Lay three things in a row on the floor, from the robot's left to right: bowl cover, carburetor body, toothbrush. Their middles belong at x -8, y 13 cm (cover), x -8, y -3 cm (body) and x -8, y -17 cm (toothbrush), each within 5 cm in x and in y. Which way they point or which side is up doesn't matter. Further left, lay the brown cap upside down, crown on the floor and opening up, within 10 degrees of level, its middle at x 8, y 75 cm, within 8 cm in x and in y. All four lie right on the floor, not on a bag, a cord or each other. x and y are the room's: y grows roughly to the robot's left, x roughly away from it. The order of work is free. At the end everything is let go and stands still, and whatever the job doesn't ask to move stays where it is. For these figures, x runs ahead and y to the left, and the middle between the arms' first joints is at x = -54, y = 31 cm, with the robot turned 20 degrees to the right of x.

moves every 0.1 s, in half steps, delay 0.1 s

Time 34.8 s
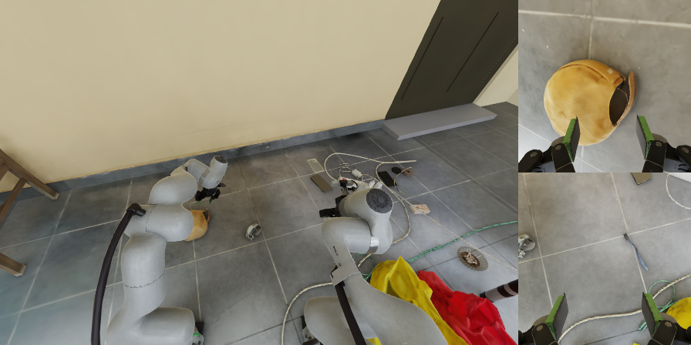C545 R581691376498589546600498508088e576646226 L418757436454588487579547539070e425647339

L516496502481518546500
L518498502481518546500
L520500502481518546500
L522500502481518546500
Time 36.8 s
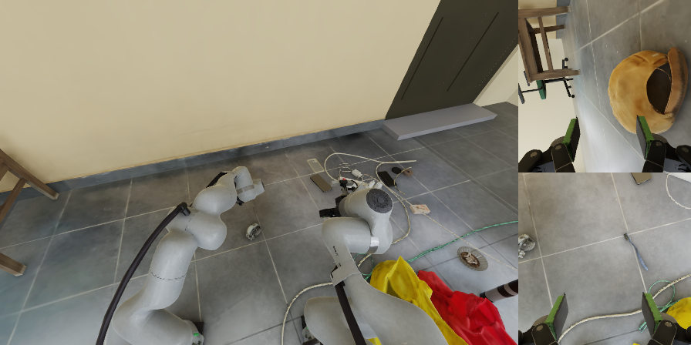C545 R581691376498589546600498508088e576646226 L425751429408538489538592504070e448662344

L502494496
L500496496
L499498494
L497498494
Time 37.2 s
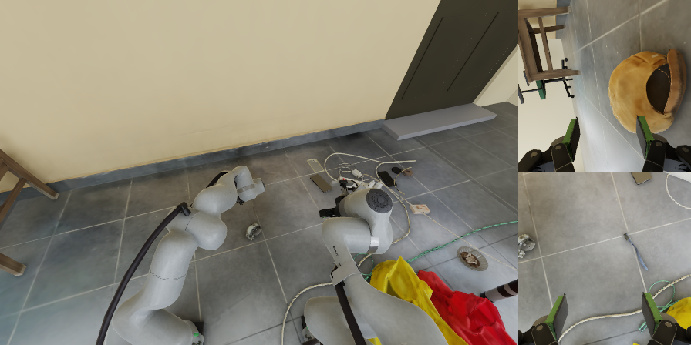C545 R581691376498589546600498508088e576646226 L425751429408538489538592504070e448662344

L496498496
L496498496
L496498496
L496498496
L493528493
L487556493
L486566495
L478586498
L472598501
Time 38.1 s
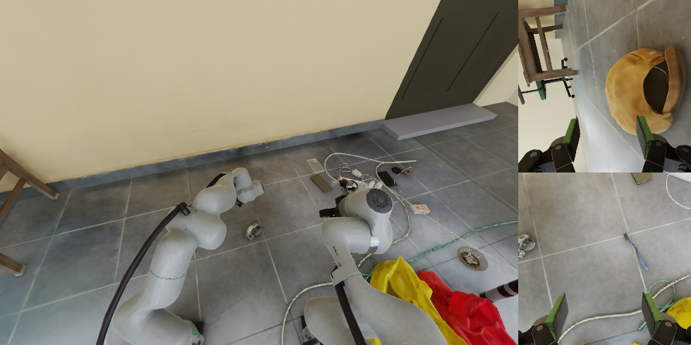C545 R581691376498589546600498508088e576646226 L423756428408538488538592502070e448663345

L476582504
L467566505
L459552506506500501500
L453542505506500499500
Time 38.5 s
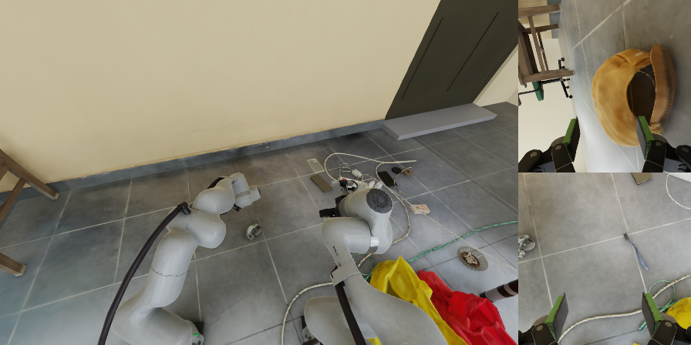C545 R581691376498589546600498508088e576646226 L419765427408538488539592501070e446666347

L449536505508500499500
L459530504508500501500
L466524501508500501500
L472518501508502501500
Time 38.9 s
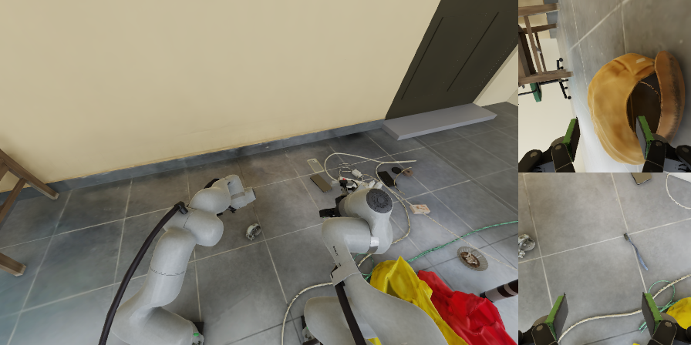C545 R581691376498589546600498508088e576646226 L412769426409539487539592501070e444666348

L476514502508502501500
L482510502506502501500
L482508502506502501500
L482508502508502499500
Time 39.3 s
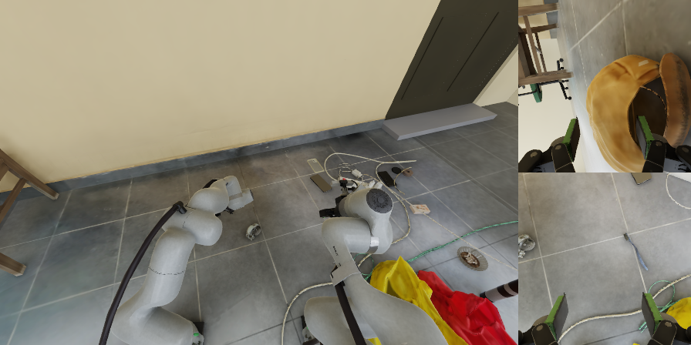C545 R581691376498589546600498508088e576646226 L409770426408538488538592501070e443666348

L480508502508500499500
L478508500508500499500
L482506502506500499500
L486504503506502499500
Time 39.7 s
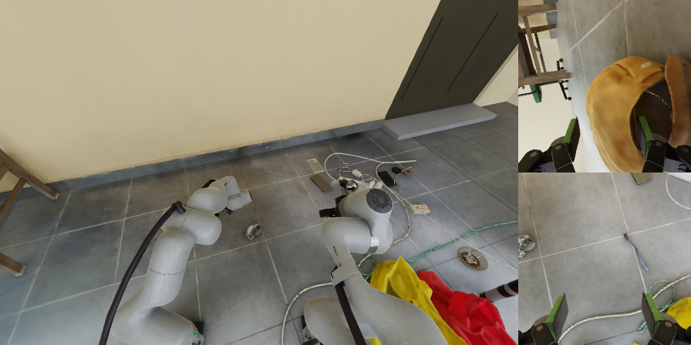C545 R581691376498589546600498508088e576646226 L407771426409538488539592501070e442666348

L492504503508502501500
L496502504508502501500
L498502502508502501500
L498504502506500499500
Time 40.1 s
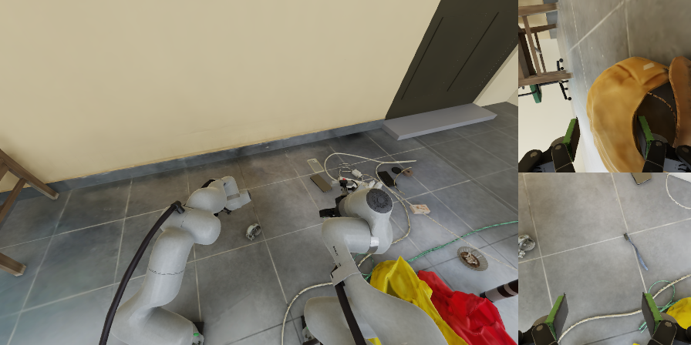C545 R581691376498589546600498508088e576646226 L406771426409539488539592502070e441666348

L498502502
L498500502504500500460
L500498500502500500460
L502498498502500502460
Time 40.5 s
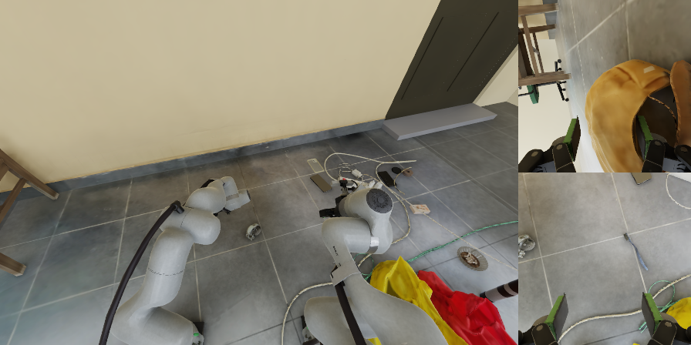C545 R581691376498589546600498508088e576646226 L405771426409539489539592504051e441665348

L504498498500500502460
L504500500500500502466
L502500500500500500469
L500500500500500500469
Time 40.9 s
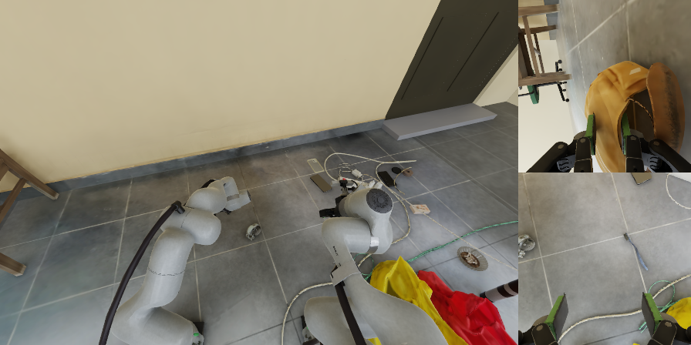C545 R581691376498589546600498508088e576646226 L406771426408539490539592504031e442664347

L498500500500500500469
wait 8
L500470500
L500438500
L500402500
L498374496
L499398492
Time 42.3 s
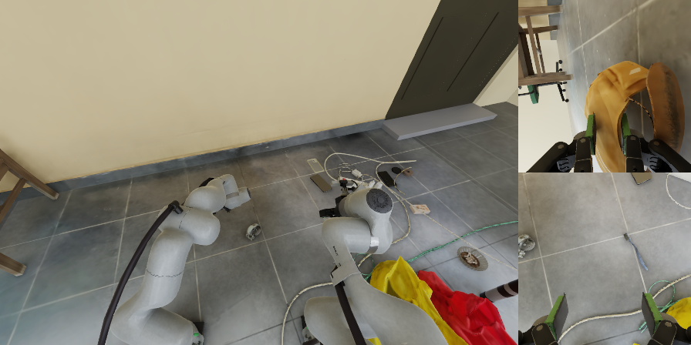C545 R581691376498589546600498508088e576646226 L406762428409539491539592507031e441660345

L499434490494500499490
L501472486492500501490
L501496486492498501490
L501506488490498501490
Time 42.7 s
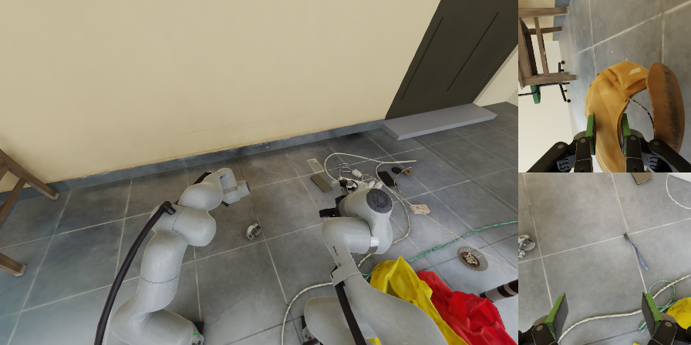C545 R581691376498589546600498508088e576646226 L405753428409540491539592507031e440654342

L503504492492498501490
L504502496494498501490
L506502501
L506504503
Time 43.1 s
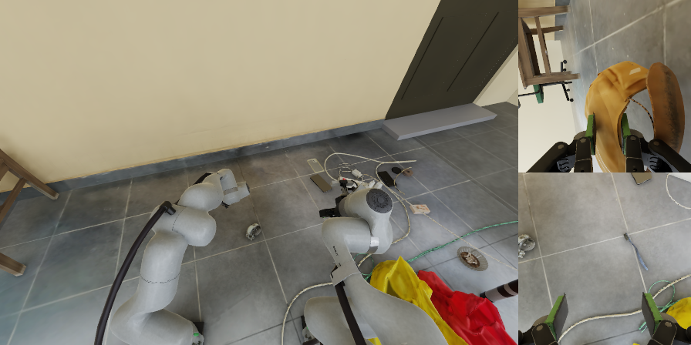C545 R581691376498589546600498508088e576646226 L405753426408539490538592504031e440654342

L504504504
L501504506
L501502508
L501502508
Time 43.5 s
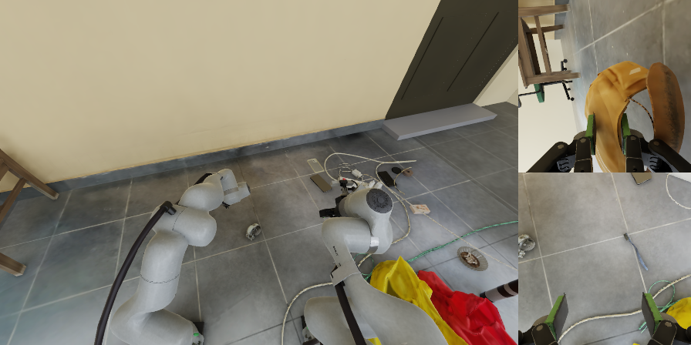C545 R581691376498589546600498508088e576646226 L406754426408539489539592504031e440654342

L499502506
hold
hold
hold
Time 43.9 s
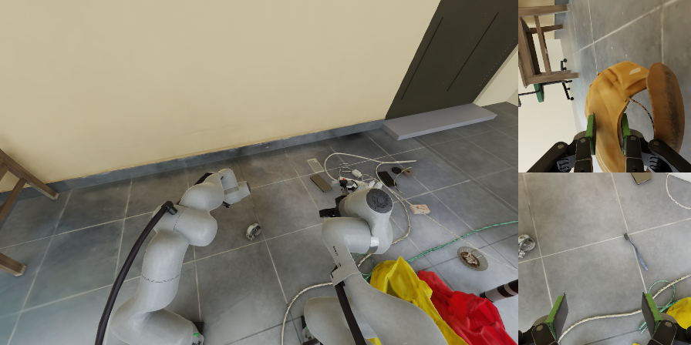C545 R581691376498589546600498508088e576646226 L406754427408539489538592504031e441655342

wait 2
L489496491486506499490
L480494482474510497490
L469492473462514496490
L459490464454516495490
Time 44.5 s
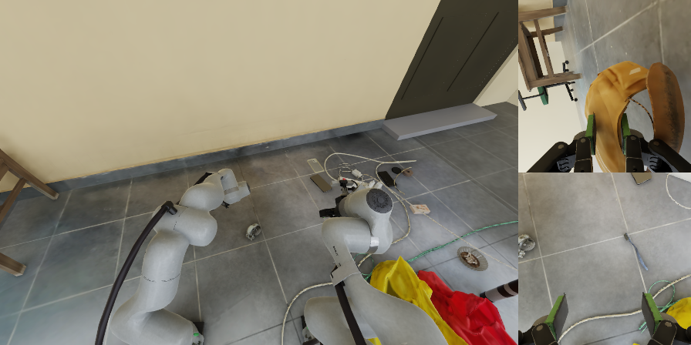C545 R581691376498589546600498508088e576646226 L405754426408538488539592493031e440655343

L456486457452518495490
L454482453450520495490
L457476451450522495490
L457472451450524495490
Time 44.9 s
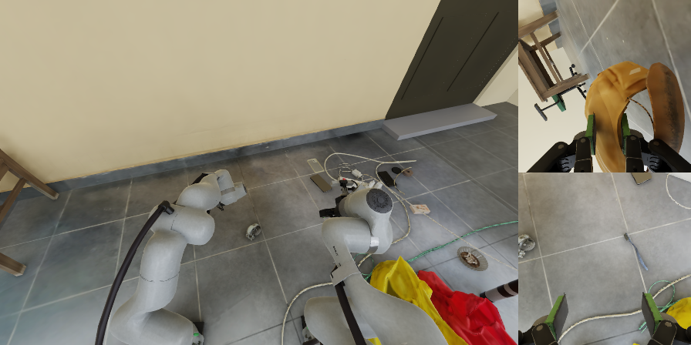C545 R581691376498589546600498508088e576646226 L399754421409537484541585466031e438654342

L456472453450526495490
L456472453450528497490
L456474455452528495490
L458476456452528495490
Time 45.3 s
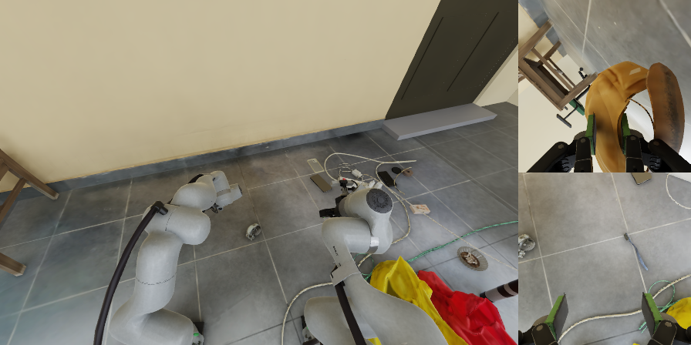C545 R581691376498589546600498508088e576646226 L394752417408535482539573444031e435651341

L458478456452528495490
L458480458450528493490
L458482458450528493490
L458484460450528493490
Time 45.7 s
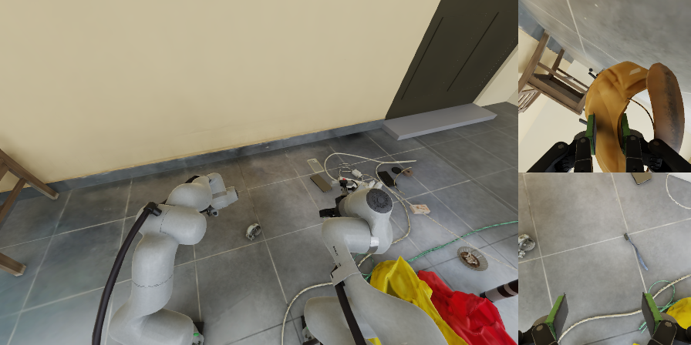C545 R581691376498589546600498508088e576646226 L387750410407532481534551421031e433647338

L458486460453528491490
L458490460453528491490
L458492460453528491490
L458492458451528491490
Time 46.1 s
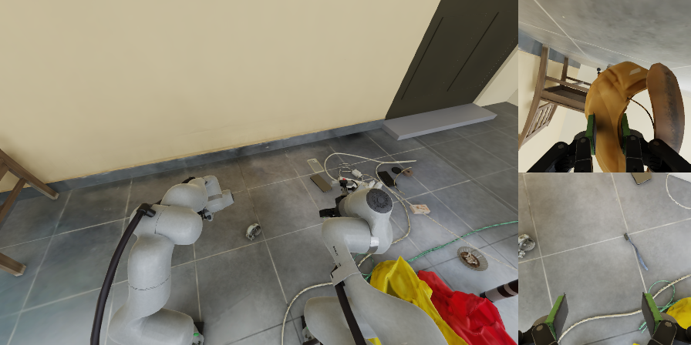C545 R581691376498589546600498508088e576646226 L381750406407530481528526408030e430645336

L460494458451528491490
L460494460451528489490
L462496460451528489490
L460496460451526489490
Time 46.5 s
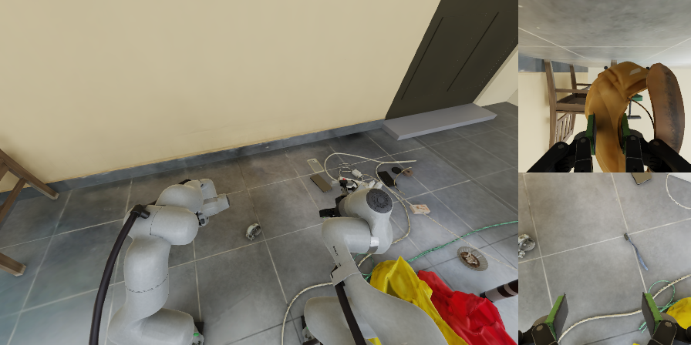C545 R581691376498589546600498508088e576646226 L375751401406528481520498402030e428643335

L460498458451526489490
L460500458451526489490
L462502458451526489490
L462504458451526489490
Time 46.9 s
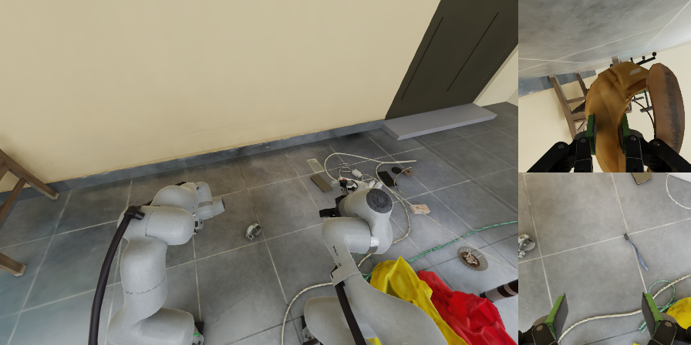C545 R581691376498589546600498508088e576646226 L369752396406527480511471405030e425641334

L462506458451526489490
L460506458451526489490
L460508458451524489490
L460510458451524489490
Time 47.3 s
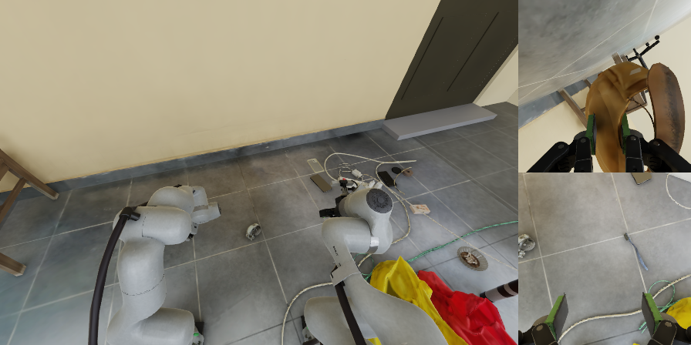C545 R581691376498589546600498508088e576646226 L363754391405525481503446416030e423641333

L460510458451524489490
L460512460451524489490
L460514458451524489490
L462514458449522489490
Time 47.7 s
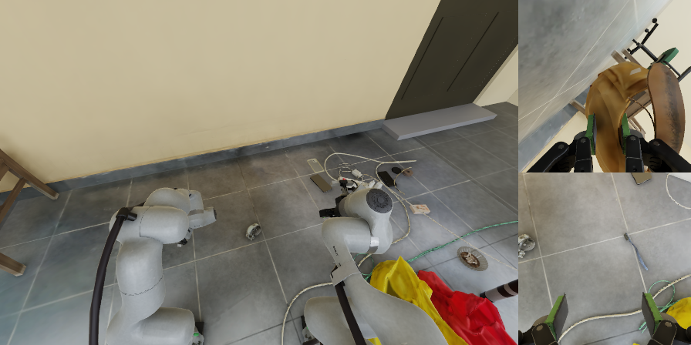C545 R581691376498589546600498508088e576646226 L357756386405524481495425434030e421641333

L462516458449522489490
L462518460449522487490
L462520460449522487490
L462522460449522487490
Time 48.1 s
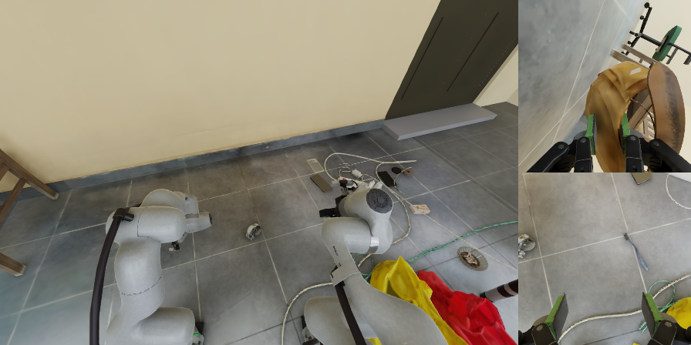C545 R581691376498589546600498508088e576646226 L352758381405522481488412454030e419641333

L464526458449522489490
L466528460451522489490
L477524470465518490490
L484530476475516491490
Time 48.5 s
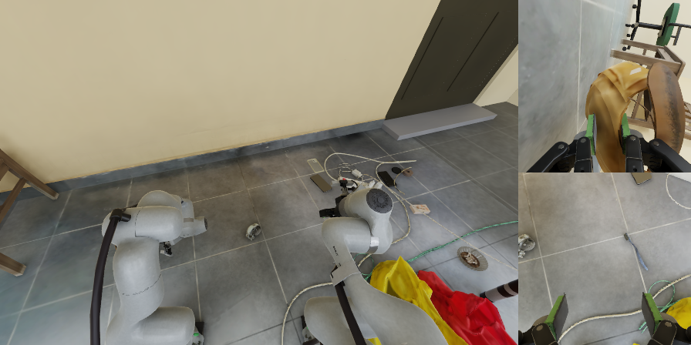C545 R581691376498589546600498508088e576646226 L346761377404521481483404480030e417641333

L490534483483514492490
L493536485486512495490
L493536487488512495490
L493534489490510495490
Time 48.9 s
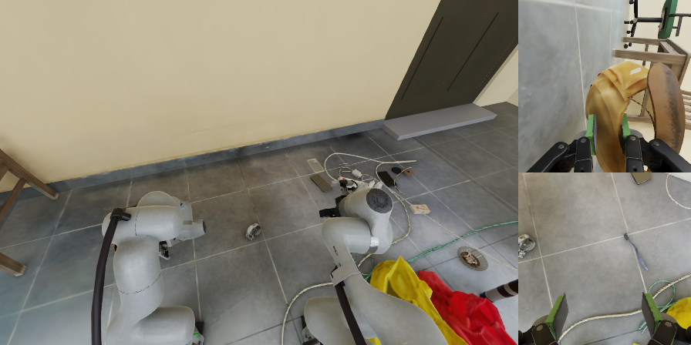C545 R581691376498589546600498508088e576646226 L345764374404521482481402490030e416642335

L493532491490510495490
L493530493491510493490
L492530495493510493490
L492524497495508493490
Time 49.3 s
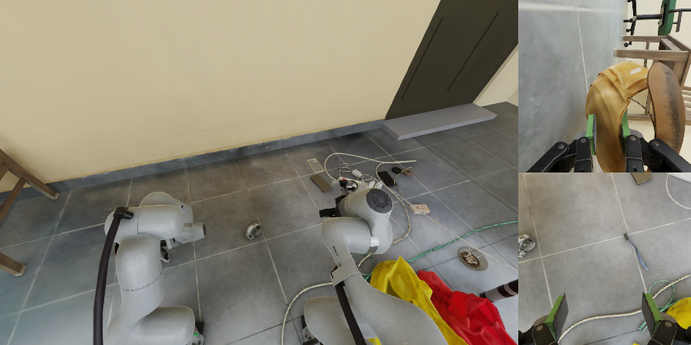C545 R581691376498589546600498508088e576646226 L344767373404521482480402495030e415644336

L494520497496508496490
L494516499498508496490
L496514502498508496490
L496512502501506494490
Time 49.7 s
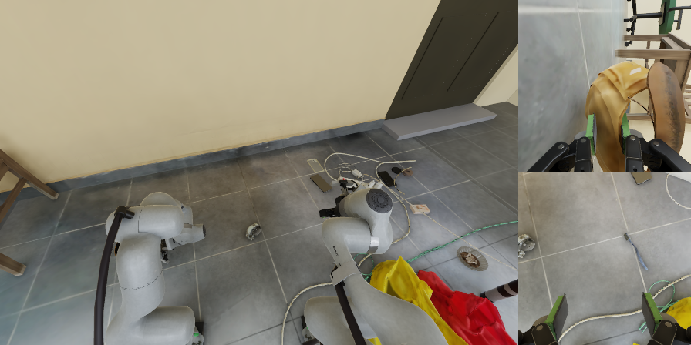C545 R581691376498589546600498508088e576646226 L344768373404520483480402497030e415645337

L496510502501506494490
L496508500500506496490
L498504496
L501502492
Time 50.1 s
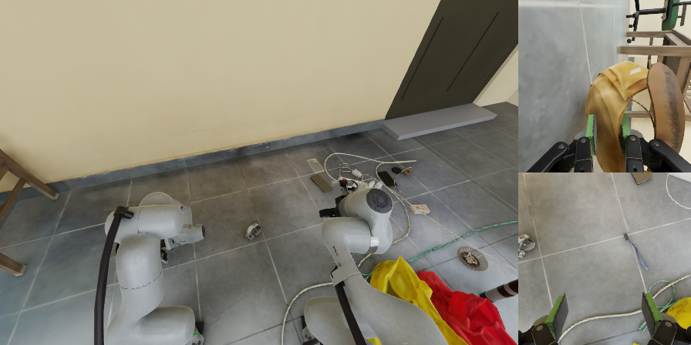C545 R581691376498589546600498508088e576646226 L343770374404522485478402497030e415645337

L505500492
L505498494
L504496498
L504496500
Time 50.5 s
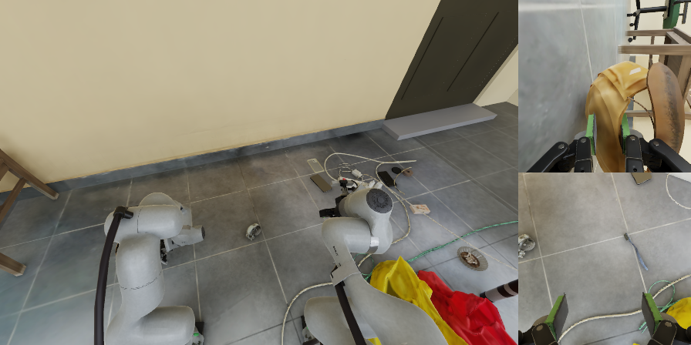C545 R581691376498589546600498508088e576646226 L343770373404522485478403498030e414645337

L504494500
L504494500
L502494500
L502494500
L502494500502500500514
L502494500500500500512
L502496500500500500512
